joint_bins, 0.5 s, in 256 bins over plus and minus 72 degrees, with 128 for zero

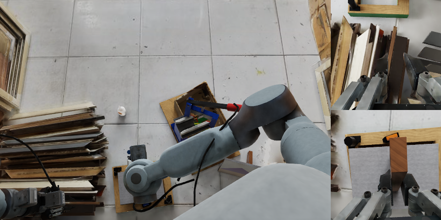R joints -23 70 -65 91 124 16 69, 310 5 80, 17 0 -98, -37 -93 -7, 12. L joints 34 -38 28 -77 3 -11 65, 343 227 120, -17 -47 -86, -94 33 0, 23. Camera 105 27 1190, 32 -18 -93, -50 -87 0

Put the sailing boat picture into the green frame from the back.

126 130 128 121 129 126 123 0 128 128 128 128 128 128 128 56
